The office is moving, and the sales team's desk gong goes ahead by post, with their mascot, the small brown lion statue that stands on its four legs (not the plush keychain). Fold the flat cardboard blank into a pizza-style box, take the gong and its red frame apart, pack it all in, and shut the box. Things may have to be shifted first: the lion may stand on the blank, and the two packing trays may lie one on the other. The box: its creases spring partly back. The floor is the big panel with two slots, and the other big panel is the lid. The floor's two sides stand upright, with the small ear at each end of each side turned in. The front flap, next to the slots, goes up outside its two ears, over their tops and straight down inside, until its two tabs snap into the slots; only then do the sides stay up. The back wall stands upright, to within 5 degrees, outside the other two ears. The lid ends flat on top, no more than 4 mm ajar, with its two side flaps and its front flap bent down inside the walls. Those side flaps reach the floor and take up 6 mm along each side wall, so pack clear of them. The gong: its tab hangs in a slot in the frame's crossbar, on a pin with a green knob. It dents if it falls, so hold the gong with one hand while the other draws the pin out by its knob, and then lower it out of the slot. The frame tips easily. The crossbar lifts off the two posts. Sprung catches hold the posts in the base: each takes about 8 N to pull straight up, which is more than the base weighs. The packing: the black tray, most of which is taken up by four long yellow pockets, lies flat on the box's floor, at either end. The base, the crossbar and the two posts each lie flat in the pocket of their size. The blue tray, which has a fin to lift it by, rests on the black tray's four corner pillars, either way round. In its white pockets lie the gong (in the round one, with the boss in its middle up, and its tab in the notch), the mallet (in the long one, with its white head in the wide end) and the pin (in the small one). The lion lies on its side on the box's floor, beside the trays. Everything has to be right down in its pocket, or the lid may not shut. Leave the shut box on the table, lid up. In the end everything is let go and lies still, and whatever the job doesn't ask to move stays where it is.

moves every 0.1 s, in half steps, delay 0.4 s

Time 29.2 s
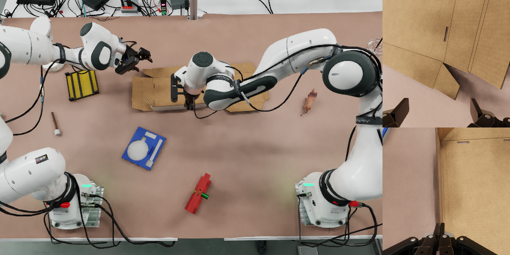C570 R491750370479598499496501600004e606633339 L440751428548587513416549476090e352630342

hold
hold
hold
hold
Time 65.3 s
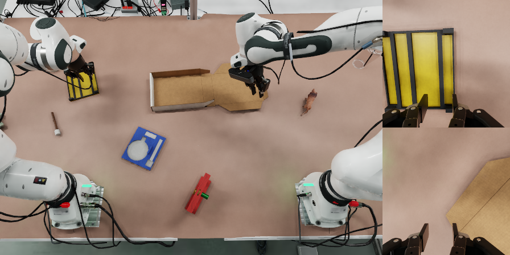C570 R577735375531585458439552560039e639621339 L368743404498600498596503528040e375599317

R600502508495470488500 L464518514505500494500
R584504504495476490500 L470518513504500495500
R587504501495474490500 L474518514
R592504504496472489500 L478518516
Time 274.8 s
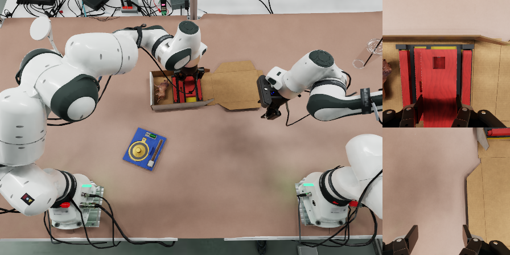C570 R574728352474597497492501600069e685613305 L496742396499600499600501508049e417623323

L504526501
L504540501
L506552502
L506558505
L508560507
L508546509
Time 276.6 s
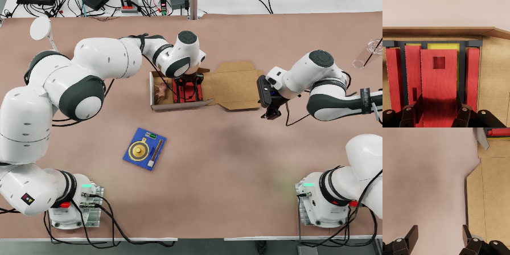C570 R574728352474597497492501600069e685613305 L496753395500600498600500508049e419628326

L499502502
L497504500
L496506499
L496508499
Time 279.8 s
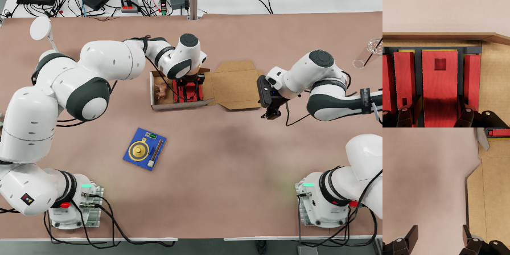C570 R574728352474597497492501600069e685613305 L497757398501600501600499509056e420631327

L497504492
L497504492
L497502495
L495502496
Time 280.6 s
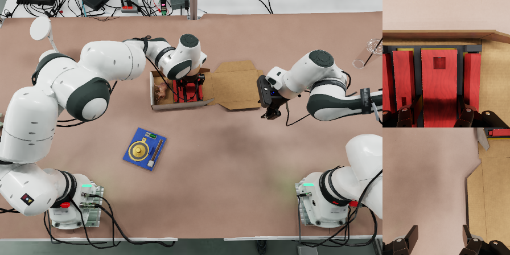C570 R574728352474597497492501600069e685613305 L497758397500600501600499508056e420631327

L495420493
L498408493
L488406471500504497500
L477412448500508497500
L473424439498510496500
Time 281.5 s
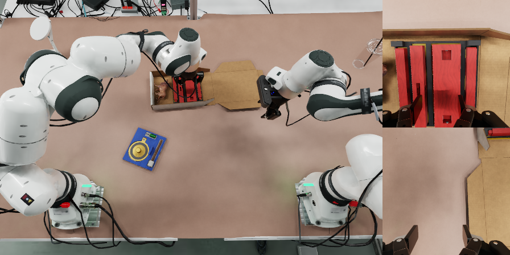C570 R574728352474597497492501600069e685613305 L495747393498600499600502507056e418624323

L465456437504516493500
L463460436504518493500
L458466426504520493500
L466468441504516493500
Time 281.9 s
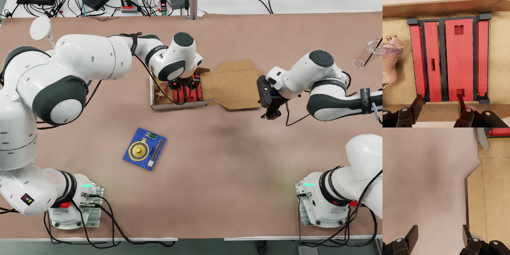C570 R574728352474597497492501600069e685613305 L489743382497600498600503503056e413614318

L465466440504516493500
L463466439504518493500
L460466430504518493500
L468466445504516493500
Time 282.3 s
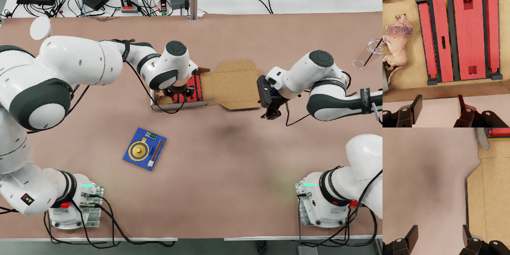C570 R574728352474597497492501600069e685613305 L483742372497600498600503497056e409607312

L466468441504516493500
L465470440504516493500
L461474432504518493500
L471474448504516493500
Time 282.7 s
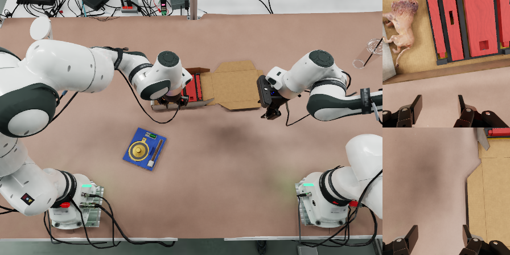C570 R574728352474597497492501600069e685613305 L477742361497600498600503491056e405602307

L469474444505516491500
L469474441505516491500
L464478432505516491500
L472474447504514493500
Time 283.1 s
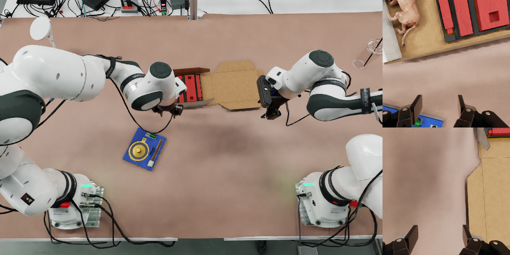C570 R574728352474597498492501600069e685613305 L471743351497600497599503485056e401598302

L472474444504514493500
L472474441505516491500
L470476431505516491500
L479474445505514491500
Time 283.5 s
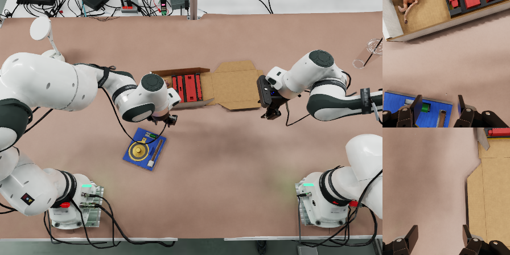C570 R574728352474597498492501600069e685613305 L464744341497600497598503479056e398594297

L478474446505512491500
L483472453505512491500
L486472456505512491500
L489474458505512491500
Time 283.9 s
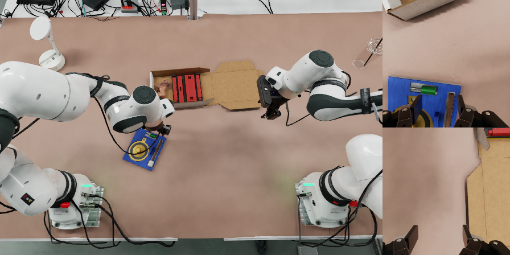C570 R574728352474597498492501600069e685613305 L458745331496600498596503473056e394592292

L495472466505510491500
L500472476505510491500
L503472484505508491500
L508472488504508490500
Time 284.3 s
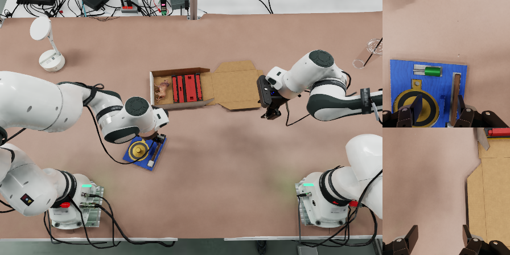C570 R574728352474597498492501600069e685613305 L453746323496600498595503469056e392590288

L509472489504506490500
L509472489505506491500
L509472489505506491500
L511472494505506491500
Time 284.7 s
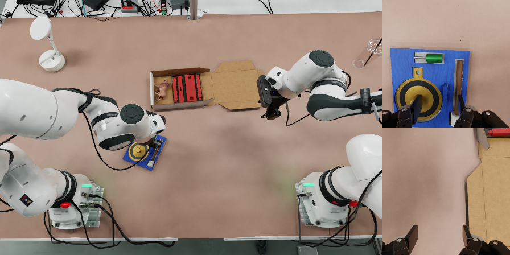C570 R574728352474597498492501600069e685613305 L450747317496600498594503466056e390589284

L514472499505504491500
L517470505505504491500
L519470506505504491500
L520470507505504491500
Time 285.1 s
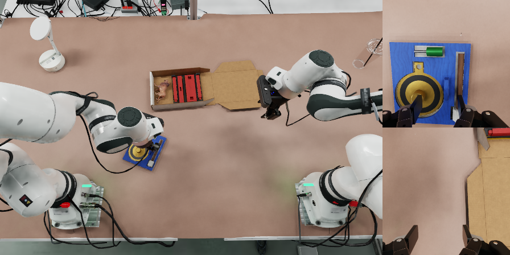C570 R574728352474597498492501600069e685613305 L448747315496600498593503464057e389589283

L520472507505504491500
L517474505504502493500
L510480504502502494500
L504490501
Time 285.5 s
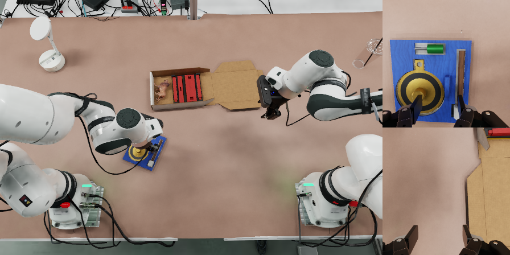C570 R574728352474597498492501600069e685613305 L448747314496600498593503464057e388588282

hold
L498504499
L500506500
L503506500
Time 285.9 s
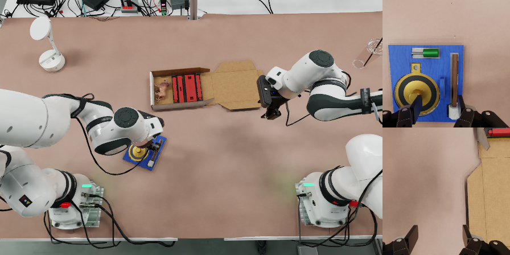C570 R574728352474597498492501600069e685613305 L450743315500600500593500463057e386588280

L503506500
L503506500
L503506500
L503506500
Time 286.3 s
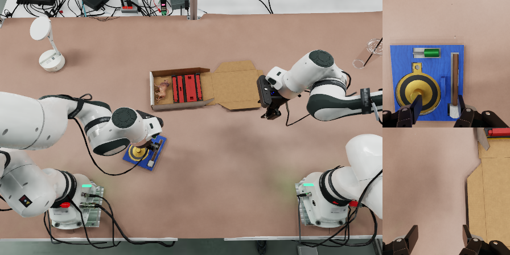C570 R574728352474597498492501600069e685613305 L450743315500600500593500462057e385587278

L503506500
L503506500
L504504501
L504504501
L503502503
L505500504
L503498503
L502498504
hold
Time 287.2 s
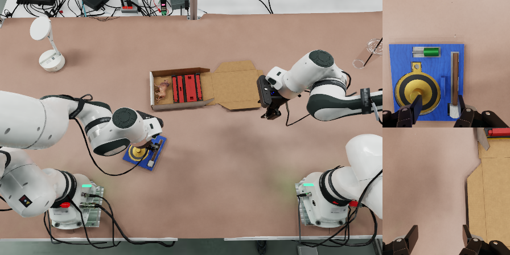C570 R574728352474597498492501600069e685613305 L450743314500600500593500463057e386588279

hold
hold
hold
L497514500502500501465
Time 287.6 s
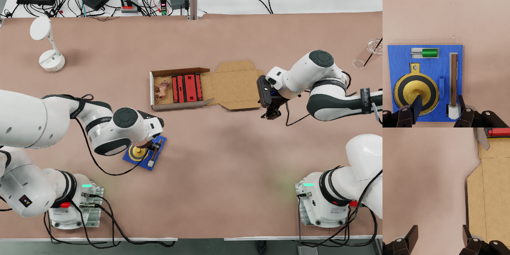C570 R574728352474597498492501600069e685613305 L451743315501600500593499463057e386588279

L500526500502500501465
L500542500502500501465
L503550500502500501480
L503544500500498500495
L506540500
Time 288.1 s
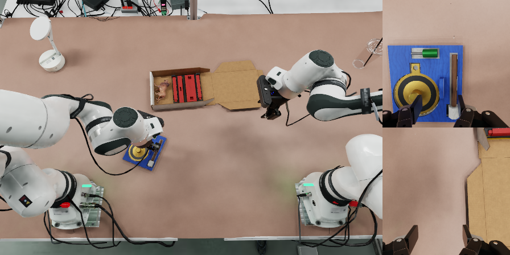C570 R574728352474597498492501600069e685613305 L451744315501600500593499462049e387588280

L506532502
L506522502
L504518501
L504518501
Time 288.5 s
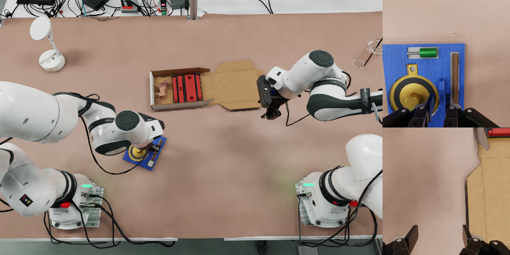C570 R574728352474597498492501600069e685613305 L450749314500600499592500461021e391590285

L503516500
L504518498
L505520497
L507518495
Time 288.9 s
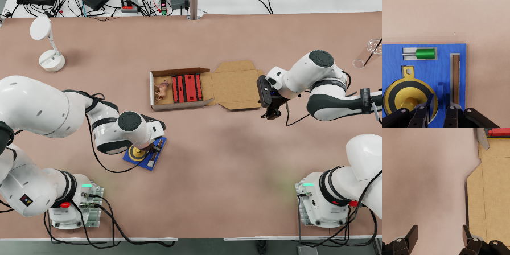C570 R574728352474597498492501600069e685613305 L450753315500600499592500462021e394591290

L507514492
L507508492
L507504492
L507500492
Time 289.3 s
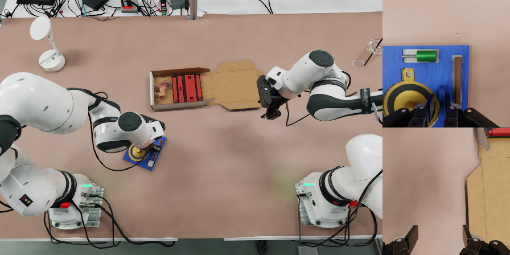C570 R574728352474597498492501600069e685613305 L450755316500600499592500462021e396592293

L505498494
L505498494
L505498494
L504500495
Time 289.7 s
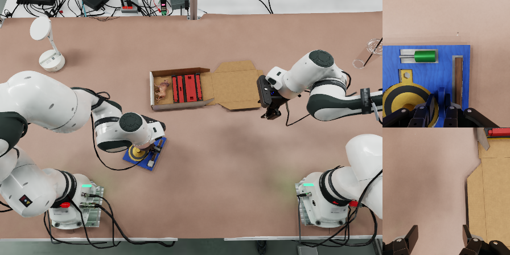C570 R574728352474597498492501600069e685613305 L450757315500600499593500462021e398593294

L500500497
hold
hold
hold
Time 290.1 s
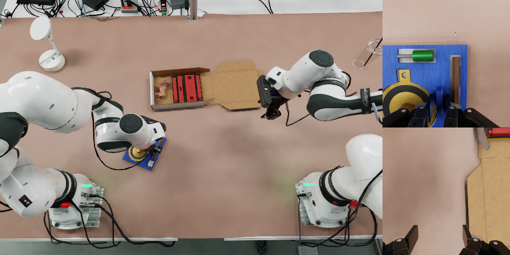C570 R574728352474597498492501600069e685613305 L451757315500600500593500462021e398593294

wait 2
L498500499500500500479
L498500499500500500479
L498500499500500500480
L498500499500500500492
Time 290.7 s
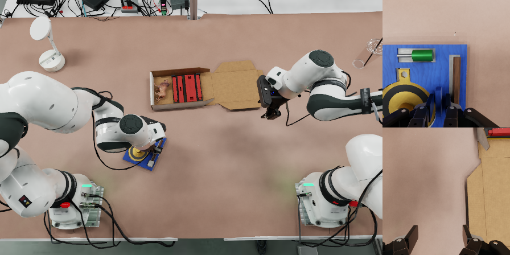C570 R574728352474597498492501600069e685613305 L451757315500600500593500463021e398593294

L498500499500500500492
L498500499500500500492
hold
hold
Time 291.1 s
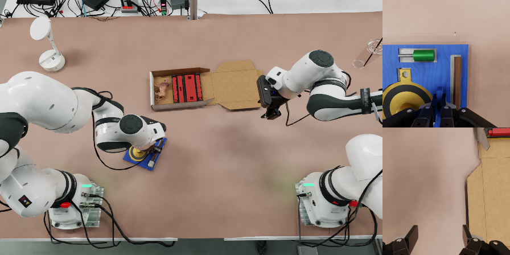C570 R574728352474597498492501600069e685613305 L451757315500600500593500462009e398593294

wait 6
L498490499
L498480499
L498466499
L498454499
L501434508
L501416520503502503492
L513410546504498501492
L526410565504494501492
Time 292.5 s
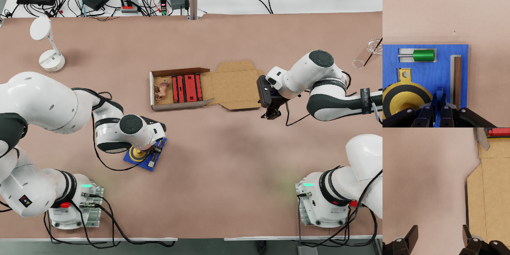C570 R574728352474597498492501600069e685613305 L451757314501600499593499464009e397593293

L534420570503494500492
L545428576502492501492
L549434578500492500492
L553436579497492500492
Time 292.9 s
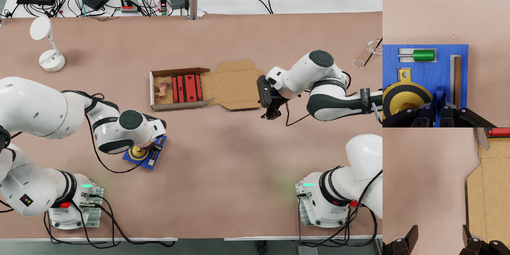C570 R574728352474597498492501600069e685613305 L452751315500600498594499465009e394591288

L545446564497494500492
L548456566496492499492
L553464570494492500492
L559470578494490500492
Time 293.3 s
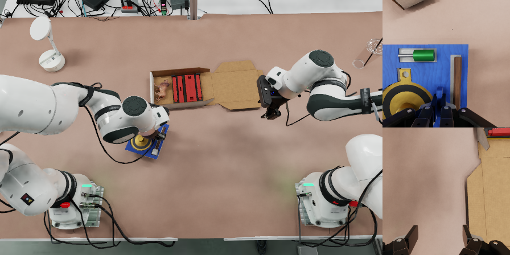C570 R574728352474597498492501600069e685613305 L457741326500600501595501470009e390589285

L553478567494490500492
L557488571494490500492
L559494575494488500492
L562494584496488502492
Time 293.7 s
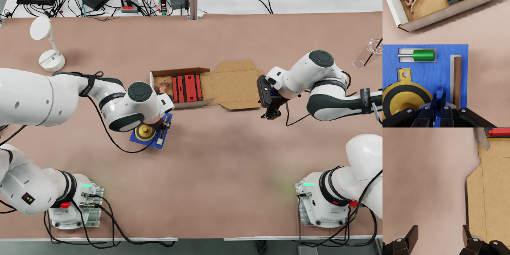C570 R574728352474597498492501600069e685613305 L462735336500600503597501475009e390590287

L555494574496490502492
L556494578496490502492
L558494583496490502492
L563492589497488503492
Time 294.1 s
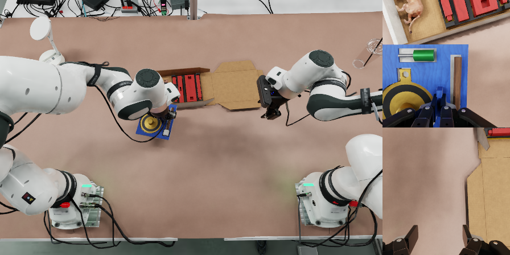C570 R574728352474597498492501600069e685613305 L468734345501600502598499480009e394592293

L555490577497490503492
L558490580497490503492
L558492583497490503492
L563490589497488503492
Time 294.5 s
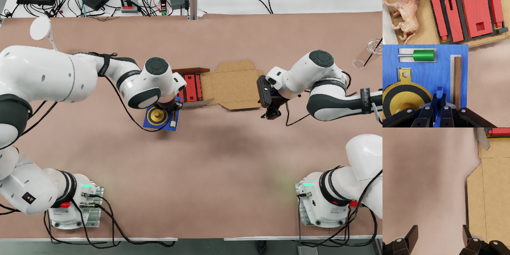C570 R574728352474597498492501600069e685613305 L475734355501600501599499486009e398596300

L555490577499490502492
L556492578499490502492
L558494580499490502492
L562494587497488503492
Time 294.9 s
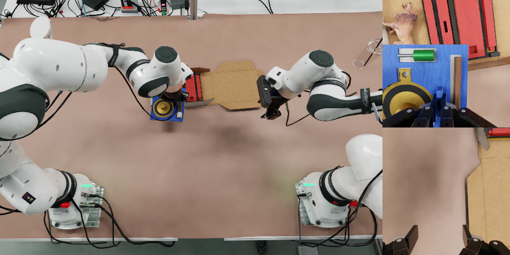C570 R574728352474597498492501600069e685613305 L481735366501600501600499492009e403600306

L556494573497490503492
L557500571497492503492
L554506563497492500492
L551508560497494500492
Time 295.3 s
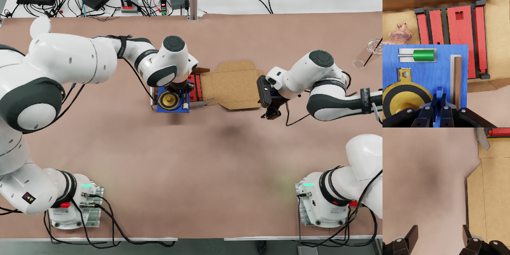C570 R574728352474597498492501600069e685613305 L487735376501600501600499498009e407606312

L546508554499494502492
L540504546497494503492
L532498533
L529494528
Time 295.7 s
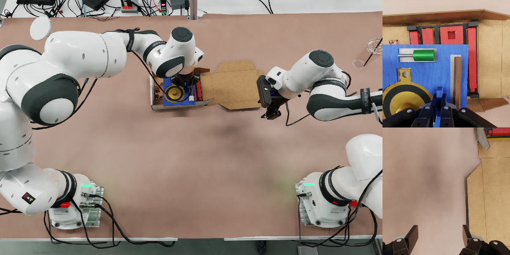C570 R574728352474597498492501600069e685613305 L493736386501600501600499504009e411613318

L524490524
L521490524499498502492
L521490524
L521492524
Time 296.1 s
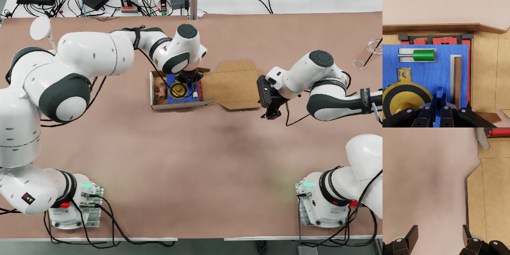C570 R574728352474597498492501600069e685613305 L496739392500600501600500507009e415618321

L521492521497498500492
L520492517
L517490514
L513488509
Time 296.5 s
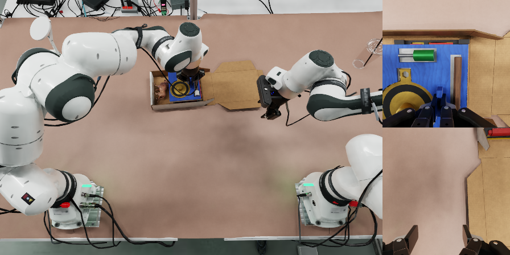C570 R574728352474597498492501600069e685613305 L498740394500600501600499508009e416621323

L512486508
L512484505
L510484504
L510486504
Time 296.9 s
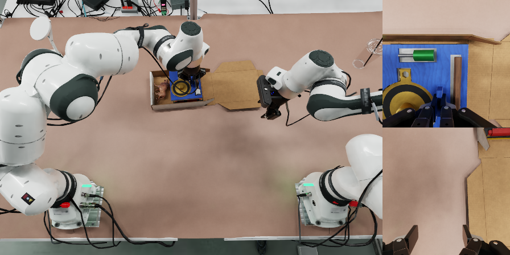C570 R574728352474597498492501600069e685613305 L499741396501600501600499509009e417623324

L510492501
L507498498
L503504497
L501504496
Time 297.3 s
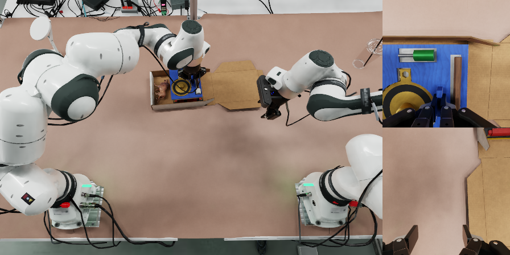C570 R574728352474597498492501600069e685613305 L500740397500600501600500509009e417624324

L500502497
hold
hold
hold
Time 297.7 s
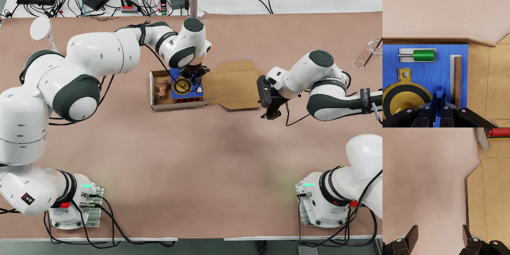C570 R574728352474597498492501600069e685613305 L501739397500600501600500509009e418624324

hold
hold
hold
hold
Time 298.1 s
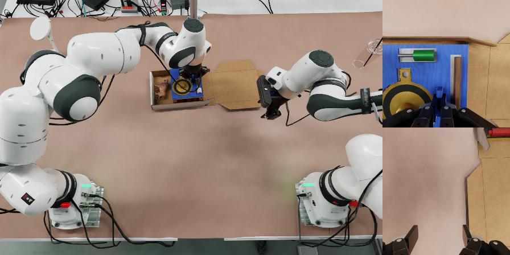C570 R574728352474597498492501600069e685613305 L501739397500600500600500509009e418625324

hold
L499512502
L499524502500500503492
L502536501
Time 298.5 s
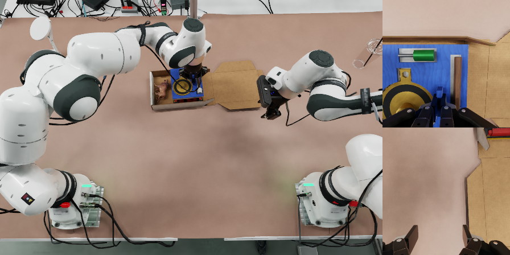C570 R574728352474597498492501600069e685613305 L501739397500600500600500509009e418625324

L503546503
L505540507
L506536508
L506530511
L506520511
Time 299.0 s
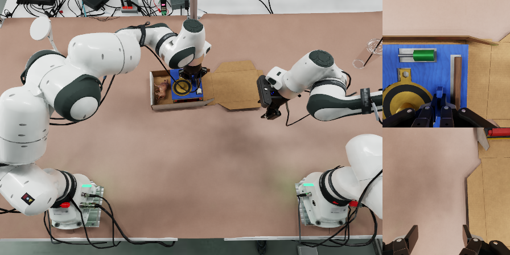C570 R574728352474597498492501600069e685613305 L500741396500600499600500509009e418625325

L505520510
L506520508
L506520508
L505522507
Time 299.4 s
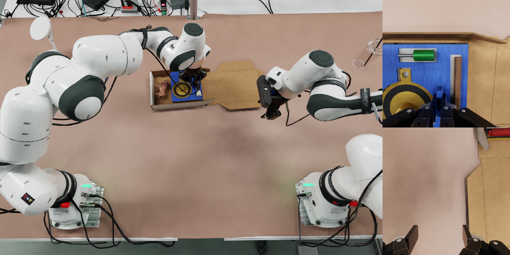C570 R574728352474597498492501600069e685613305 L500746396499600498600501509009e419628326

L505526507
L503524508
L503518508
L503514508
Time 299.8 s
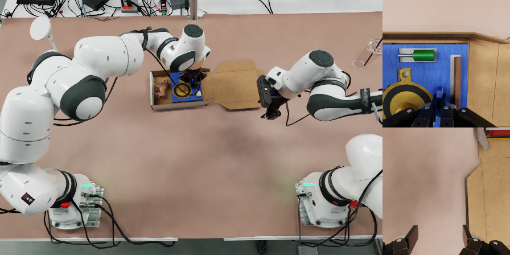C570 R574728352474597498492501600069e685613305 L500747396499600498600501509009e419629326

L505508507
L506508508
L505508507
L505508507
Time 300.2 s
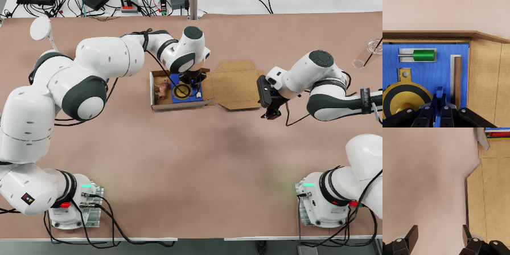C570 R574728352474597498492501600069e685613305 L500749396499600498600501509009e420630326

L503506505
L502504504
L499502504
L497500503
hold
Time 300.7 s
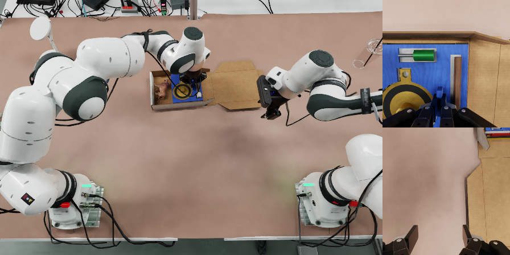C570 R574728352474597498492501600069e685613305 L501750396500600499600500509009e420630326

hold
hold
hold
L497500500500498500514
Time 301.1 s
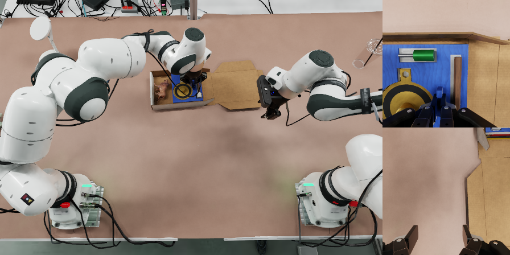C570 R574728352474597498492501600069e685613305 L501750397499600500600501508009e421630326

L497500500500498500514
L497500500500500500514
L498502499500500500506
L498502496
